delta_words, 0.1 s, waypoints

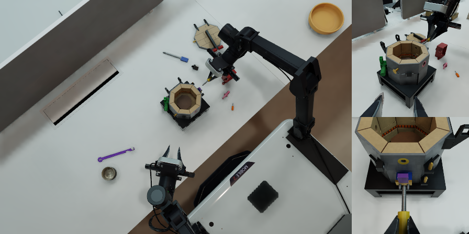R 122 1064 397, -57 66 -49, -65 0 76, 11. L -27 976 95, 18 20 96, 98 2 -18, 33. Camera 1200, -2 98 22, 100 2 0

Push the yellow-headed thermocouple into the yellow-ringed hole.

R left 6 up 5 near 4 cw 1 tipleft 1 close 11 L away 1 tipaway 0 close 1
